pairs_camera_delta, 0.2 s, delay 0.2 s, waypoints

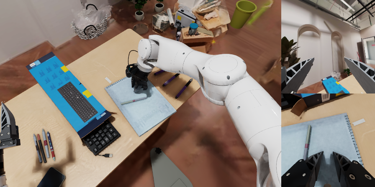R -27 -25 891, -32 59 74, -34 -80 49, 30. L -382 44 437, -22 -95 21, 97 -19 17, 83. Camera 763, 0 -53 -85

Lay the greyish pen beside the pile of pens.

R: position x=+0 y=+1 z=-18 rotation rx=+0.1 ry=-0.6 rz=+0.1 grip=+1
